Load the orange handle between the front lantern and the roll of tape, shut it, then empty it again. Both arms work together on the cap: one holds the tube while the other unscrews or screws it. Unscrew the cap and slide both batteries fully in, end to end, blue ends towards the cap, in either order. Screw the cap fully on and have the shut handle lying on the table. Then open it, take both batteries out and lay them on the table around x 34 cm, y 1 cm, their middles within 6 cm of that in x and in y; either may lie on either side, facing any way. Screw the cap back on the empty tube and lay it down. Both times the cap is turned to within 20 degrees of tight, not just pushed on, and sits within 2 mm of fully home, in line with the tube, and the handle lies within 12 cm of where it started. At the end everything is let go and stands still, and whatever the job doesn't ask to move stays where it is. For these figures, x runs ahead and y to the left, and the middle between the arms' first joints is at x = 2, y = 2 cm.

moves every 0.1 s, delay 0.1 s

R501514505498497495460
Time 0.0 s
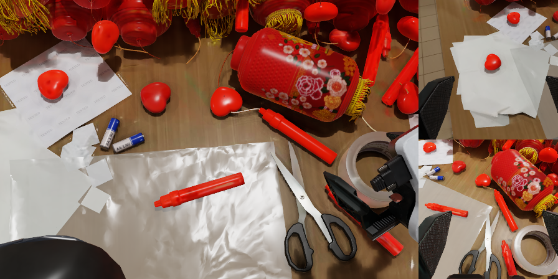C572 R543635288455557569585505552082e562631226 L407637265517559579598500479082e410635200

R501528511496493490460
R502527511497493489466
R502529511497492488485
R502533513496491486495
R502527511497493488500
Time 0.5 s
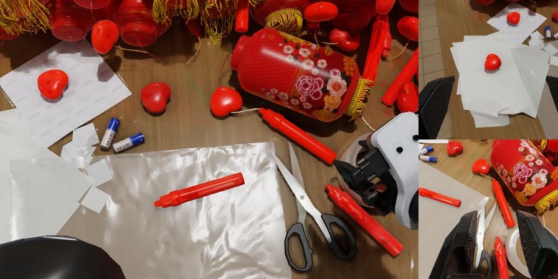C572 R543646292456565561580499559034e562631226 L407637265517559579598500479082e410635200

R503528512497493488500
R504532513496493487500
R503526511497493489500
R503526511497493489500
R503525512498493489500
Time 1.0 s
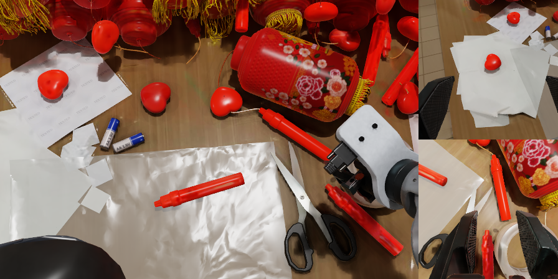C572 R543659296461577551572491569034e563629231 L407637265517559579598500479082e410635200

R503525512498493488500
R503516508500496492500
R502512507500497494500
R501510508500497494500
R501510508500496494500
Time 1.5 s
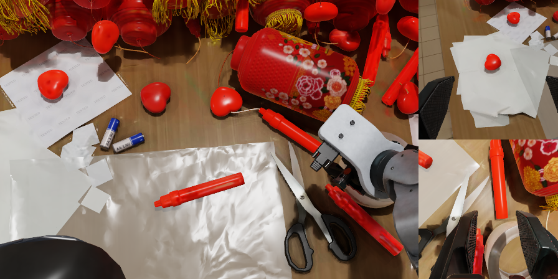C572 R544669299467583545566486574034e564627235 L407637265517559579598500479082e410635200

R502509507500496495500
R502506507501497495500
R501504507501497496500
R500502505502498497500
R501502506502498497500
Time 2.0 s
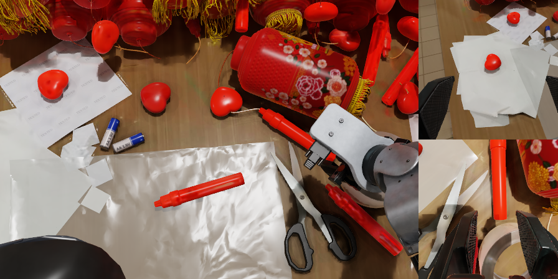C572 R544674300470586541562485577034e564626239 L407637265517559579598500479082e410635200

R500502506502498496500
R500502507501497496500
R500500505502498497500
R501498505
R500496504
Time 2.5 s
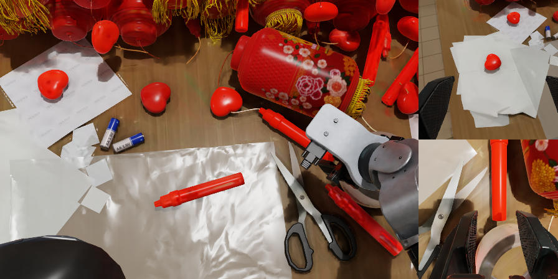C572 R544676301472587540560483578034e564625240 L407637265517559579598500479082e410635200

R500496504
R500496504
R500496504
R500496504
R500496504
R499496504
R499496503
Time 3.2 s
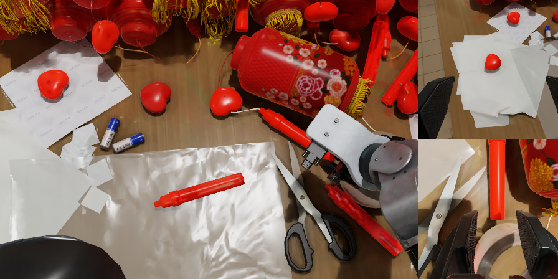C572 R545676302473587541560482578034e564626240 L407637265517559579598500479082e410635200

R499498502
R500498501
hold
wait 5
R496510505
R493520511
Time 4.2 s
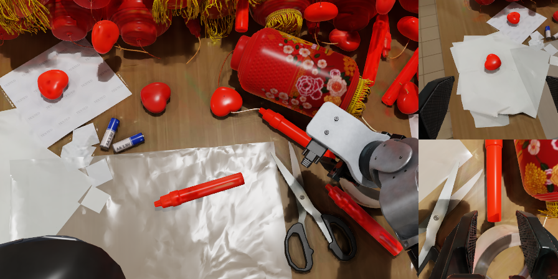C572 R544675303473586542559480578034e564626241 L407637265517559579598500479082e410635200

R492528513
R492533510497500501500
R493536508496500501500 Le504493492
R494536508496500500500 Le505491490
R498527502496500499466 L501498501
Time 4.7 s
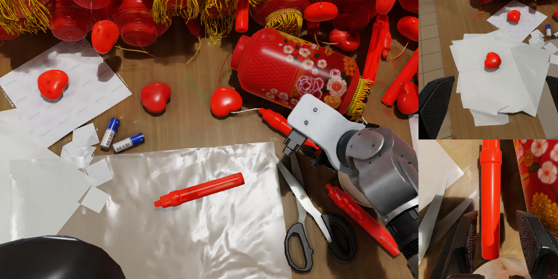C572 R539685310470585543558480579034e563630248 L407638264517561578598499480082e410634199

R503514499498500497466 L501495502
R504505497499500498481 L500497501
R503505497498501498481 L499498500
R503505497498501499481
R500496493496504501490
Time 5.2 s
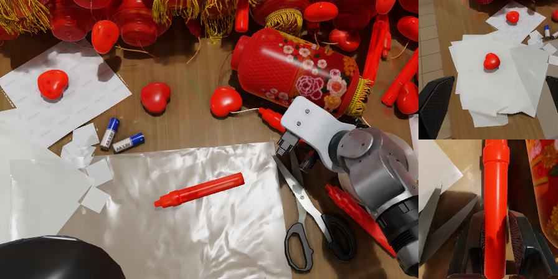C572 R539689311470586542557481579019e562633250 L408638265517560578598499479082e411632198

R497487490495507503490
R490487486492513508490
R482489487493515511490
R480494485491517513490 Le504492493
R480497483490518513490 Le505491492
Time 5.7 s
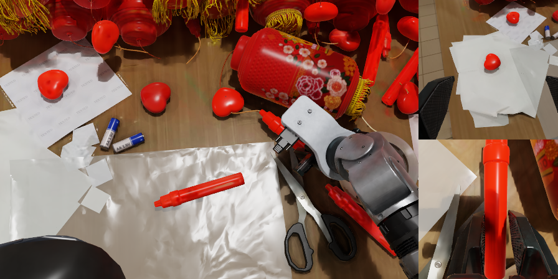C572 R536686306470587539570492571019e562633249 L407638264517560578598499479082e411632197

R481497483490518513490 L501498501
R480498481490517513490 L501496502
R480498481490517513490
R480498481489516513490
R483506484491513510490
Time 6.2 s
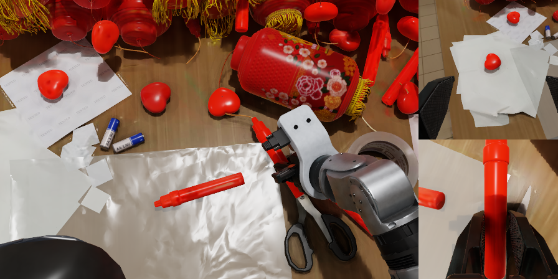C572 R528686299464586536587516547019e561640246 L407638264517559579598499479082e412630195

R486514487493509508490e497510492 Le503495496
R491513492496505505515e499503494 Le503495496
R494506495498501503515
R496503496498499501512
R497501497
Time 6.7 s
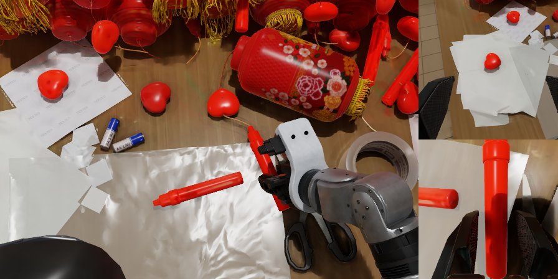C572 R525689296461585536590526535032e560644244 L408638264517560578598499479082e413629195

R497502496
R497502496
R497501496
R497488504503496505500
R497475511507492509500
R499476526512491511500
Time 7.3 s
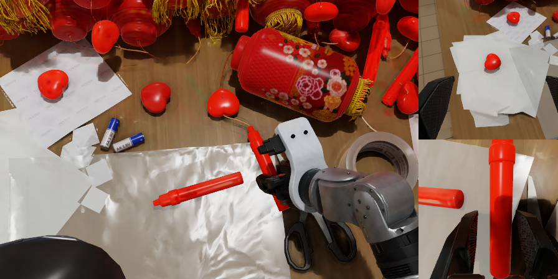C572 R524687296457583535588529538033e560644244 L408637264517559579598499479082e413629195

R500484536514491511500
R500494527509494507500
R501500511516480492507
R499502500525465480507
R498500499534453472500
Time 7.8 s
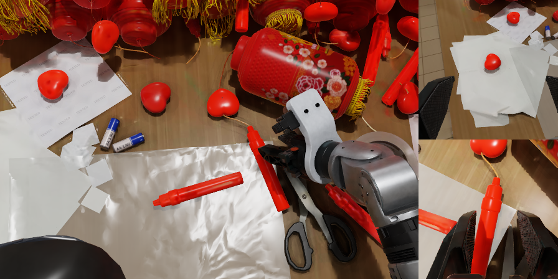C572 R525682306445572542577524559038e561641247 L408637264517559579598500479082e413629195

R495498500537449471500
R495499500537449470500
R495499499537449470500
R497500498533454473500 L509506511503505501463
R497501497529459476500 L517511522505510501463e495508507
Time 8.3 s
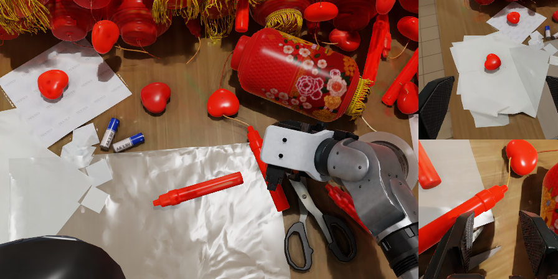C572 R525681307445572543515457589039e562637244 L407637265517559579598500479075e413629195

R498502497524465480500 L523516527505513501477e494508509
R498501498524466480500 L526518528505515501495
R498501498524466480500e499503506 L527518530506516501500
R498501498523468481500e499503505 L525517528506515502500
R499500499524467481500 L525518527506514502500
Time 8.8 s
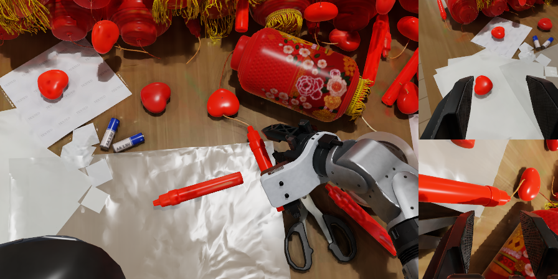C572 R525682307445572542454432557039e562636246 L416643277531551580592504462046e410633200

R500500499525466479500 L526518528506514502500
R500500499523468480500 L526517527506514502500
R500500499523468480500 L527518525506514502500
R499499499524467480500 L527519525506514502500
R499499500524468481500 L528518524506514502500
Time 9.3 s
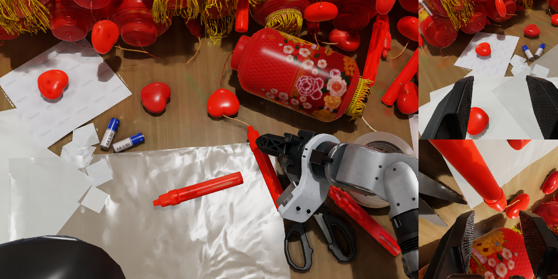C572 R525682306445573541420440500039e562637248 L426649289546543578582512445046e406635209

R497499500513477484500 L531518520505514502500
R497499500502487486500 L535519516505513502500
R495499499496493488500 L536518514505513502500
R495502496493495489500 L539517505504511501500
R494502496492495490500 L541516498502509501500
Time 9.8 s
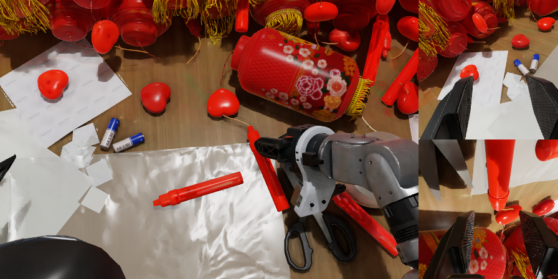C572 R524681308453580538412462470040e561635252 L439655299559537572571520432046e403637220

R495502496492496491500 L541513493502508502500
R497503495493498494500 L530506494502507502500
R498504494493498494500 L524505492501505502500
R497502496494497494500 L522502492502504501500
R496501497495497494500 L523500492502504501500
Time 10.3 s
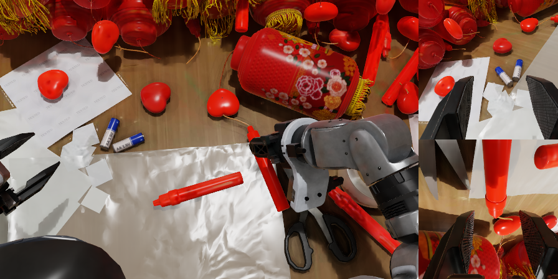C572 R523682307462588529410472468040e559633259 L452660298563537568565521427046e404642224

R497502496495498496500 L520499493502503501500
R497501496495498497500 L518499494502503501500
R497500497496498498500 L515499494502503501500
R496500498497498498500 L513499495502503501500
R496500498496498497500 L511498495502503501500
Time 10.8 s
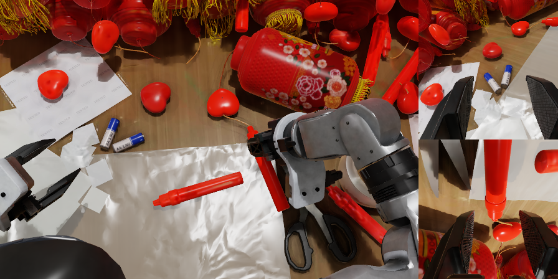C572 R523682307468592523409477466040e557633263 L458661297564536567564522427046e404644226

R495499499495497495500 L511498496502503501500
R495499498493497493500 L511498496502503501500
R496501496493496493500 L512497496502503500500
R497502495494498496500e495492509 L510497496501503500500
R499502495496499499500e499493503 L507497496
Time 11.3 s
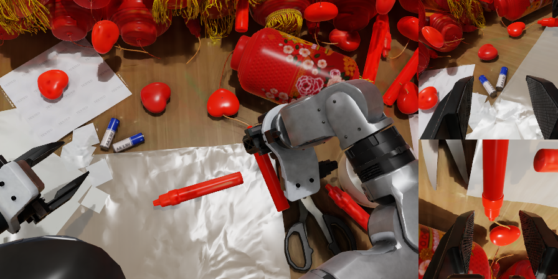C572 R522682307477596517409484462040e554632268 L460662296565536567563523426046e405645226

R498500497 L505497497
R496499499 L505496497
R497498500 L505496497
R497497500 L505496497
R497497500 L505497497
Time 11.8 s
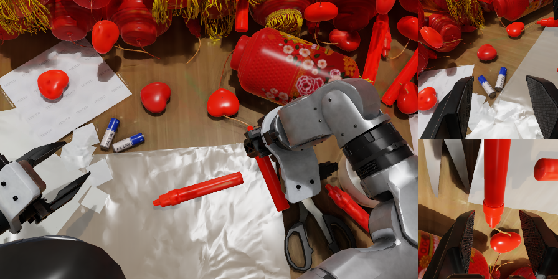C572 R522683306478596514408485463040e554631269 L461662296565537567563523426046e405645227

R497497500 L505496497
R497497500 L504497498
R497497500 L504497498
R497497501 L503498498
R497498500 L503498498
R497498500 L503498498
R497498500 L503498498
R497497501 L503498498
R497497500 L503498498
R497498500 L503498498
R497498500 L503498498
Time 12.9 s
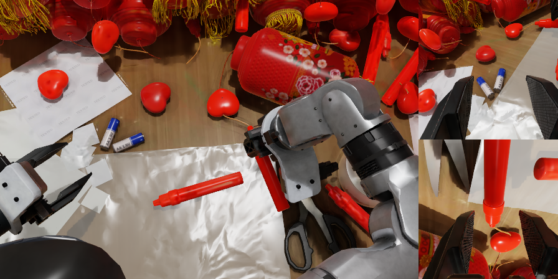C572 R522682306478596515408485463040e554631269 L461661295566536566562523425046e405645227

R497498500 L502498499
R497498500
R497498500
R497498500
R496504504
R495511507501501501500
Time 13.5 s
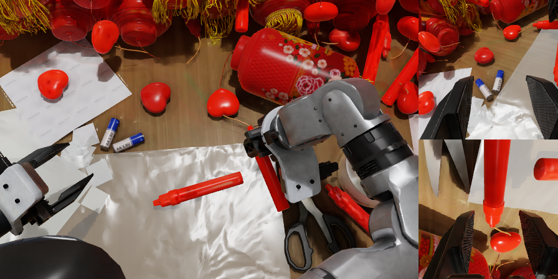C572 R522683306477596514409484463040e554631269 L462661295566536566561524425046e405645227

R497516511
R500517512
R500514509
R501510506
R500506504e500497501
